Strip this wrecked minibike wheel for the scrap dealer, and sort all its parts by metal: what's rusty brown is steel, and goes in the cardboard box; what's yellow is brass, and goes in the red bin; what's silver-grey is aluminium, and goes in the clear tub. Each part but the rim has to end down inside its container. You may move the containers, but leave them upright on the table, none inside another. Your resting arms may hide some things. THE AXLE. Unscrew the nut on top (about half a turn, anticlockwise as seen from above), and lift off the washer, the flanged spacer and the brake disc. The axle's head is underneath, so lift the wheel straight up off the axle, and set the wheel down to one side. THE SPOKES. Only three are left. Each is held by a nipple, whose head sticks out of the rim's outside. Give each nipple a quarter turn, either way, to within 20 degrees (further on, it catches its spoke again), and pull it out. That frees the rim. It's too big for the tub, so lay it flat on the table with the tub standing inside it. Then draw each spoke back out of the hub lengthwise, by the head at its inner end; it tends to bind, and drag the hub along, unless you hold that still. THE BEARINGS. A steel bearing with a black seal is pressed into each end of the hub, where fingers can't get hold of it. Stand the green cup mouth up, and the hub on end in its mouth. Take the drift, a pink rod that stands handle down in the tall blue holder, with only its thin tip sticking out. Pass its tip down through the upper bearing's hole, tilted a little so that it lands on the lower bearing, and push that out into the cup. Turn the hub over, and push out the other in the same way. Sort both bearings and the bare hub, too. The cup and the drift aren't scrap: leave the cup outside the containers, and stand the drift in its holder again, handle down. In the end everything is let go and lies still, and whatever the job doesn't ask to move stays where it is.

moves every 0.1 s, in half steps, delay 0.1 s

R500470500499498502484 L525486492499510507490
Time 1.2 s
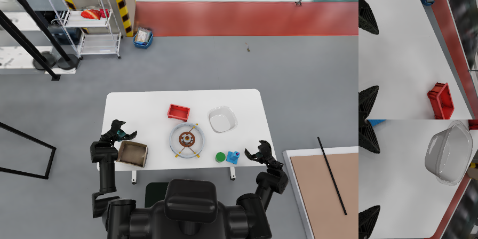C566 R625794339483565574585472544095e589749219 L428793369544563564580505440095e422744245

R500440500499498502484 L547472483498518512490
R505418504501498498486e542484493 L559462481499522514491
R502446504501498498492e543482488 L538478487500514510495
R500452500497496497481 L540478486500516510489
R497444497496496502483 L549474480497520513490
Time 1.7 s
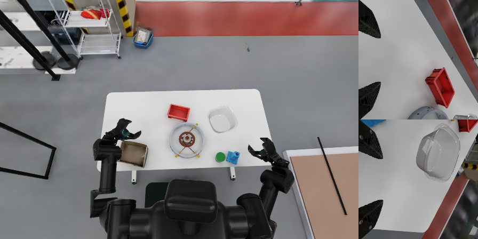C566 R625782339481565573585474546078e595746218 L438787366547567558571511430084e420743245

R501420506498496499486 L559462481499522514492
R503446505500498500494 L539474490500514510500
R483434512500494500480e537484514 L551466484499520514489
R461416510495490503481e553478527 L574454475498530522490
R443426521494486501485 L580446480502532520482
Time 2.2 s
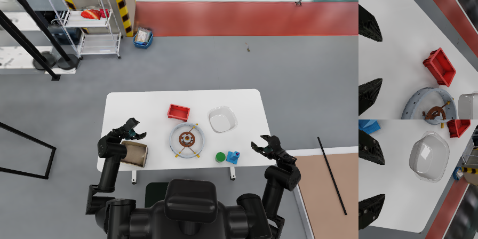C566 R621764339475568569583478551050e602744222 L453778360547575546553518417069e416740248

R433460526494488501494 L565458483500526516487
R426480522493488502500 L557466484500522516491
R453484517496492502500 L536474493502514510500
R453492517496492502500 L535480492501516508490
R441498519495492503500 L538480487498520512491
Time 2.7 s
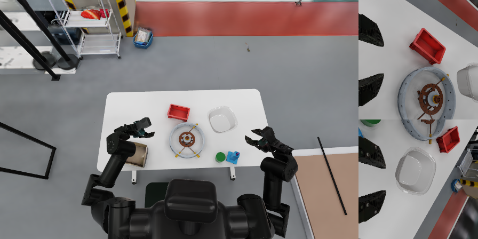C566 R608759343469571563579482558045e609741229 L465771356546580538536522410055e413736254

R426496522495488503500 L548474488500522516493
R452496515497492500500 L531482494502514510500
R453496517497492500500 L531484494501516508490
R441498519493492502500 L534486489498520512491
R427496524492488504500 L543482491502524514493
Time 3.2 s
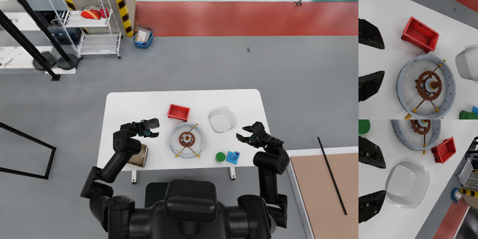C566 R592759348463573557575488565045e610740238 L475767353544585529517524404041e412732262

R452496515496492502500 L528488497501514508500
R455500515496492502500 L525490497501514508495
R441504519495490503500 L531492494501520511495
R428504522493488502500 L540490491501524511500
R452502515496492502500 L527492496501516508500
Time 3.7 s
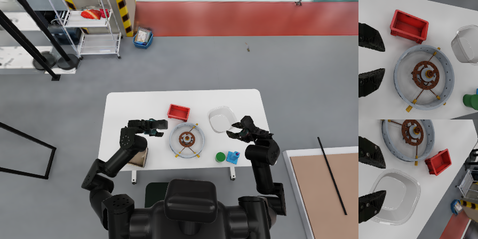C566 R579759352457575550570493571045e610739247 L482765351540589523500525403035e413729268

R468526511495490503500 L525494497501516508500
R473554509491488505500 L531498494500522513500
R469560506488488506500 L535496495500524513500e504472537
R483530505493494502500 L538498494502530514500e505466542
R495508503 L539500496502534517500
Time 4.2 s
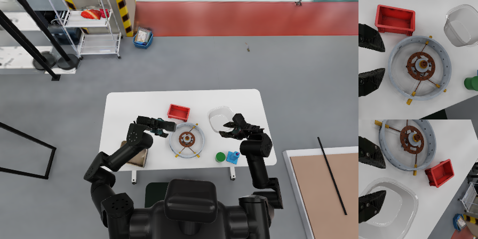C566 R571768354450577540563500578045e608739252 L491764349535593515476524406034e417725277

L542506493501536518500
L545508495502538517500
L541512497502538517500
L538514497502536517500e523462544
L535516498502536517500e525456546
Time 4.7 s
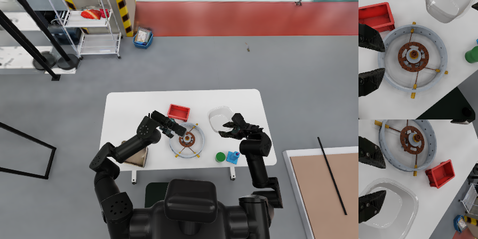C566 R571768354450577540563500578045e608739252 L500767347525597507447519418034e422720286

L534514499502538517500
L537514499502538517500
L537516496499538517500
L534514499500534516500e542464537
L528512500502528514500e535462533
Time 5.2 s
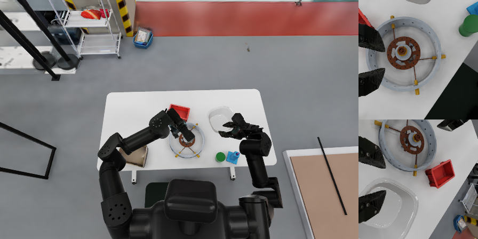C566 R570768354450577540563500578045e608739252 L509772345512599501420510441034e431713295

L522508502503522512500
L513504500501512506500
L510504500499510504500
L510504500501512506500e516472515
L514504498501514506500e519468518
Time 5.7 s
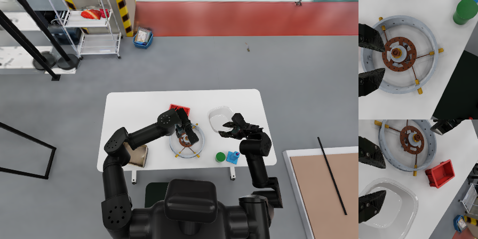C566 R570768354450577540563500578045e608739252 L514774345505600500411504454034e437707300

L510502503502514507500
L512506502502514507500
L513504500501512506500
L506502502e511482509
Le502484507
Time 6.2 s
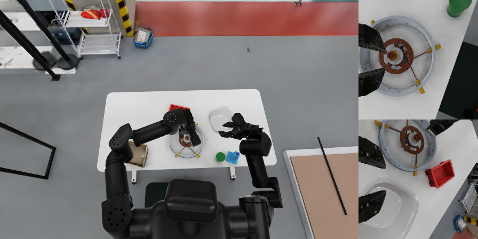C566 R570768354450577540563500578045e608739252 L517775344500600500407500464034e442703303

L497498503
hold
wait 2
L504510501500484500500
L509520502500470500500
L512528497498468499500
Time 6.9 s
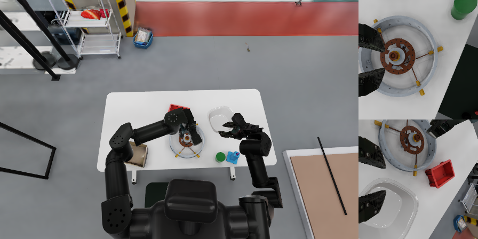C566 R570768354450577540563500578045e608739252 L517776346500600500410500457034e442702303

L514528496498468499500
L512530497500470500500e516510500
L514530496500474500500e516506500
L507524498500482500500
L504520498500492500500
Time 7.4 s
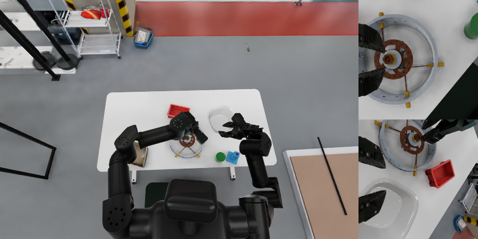C566 R570768354450577540563500578045e608739252 L519783346500600500426500433034e446706302

L500520497
L501520498
L501518498500498500500
L503518497
L501518498
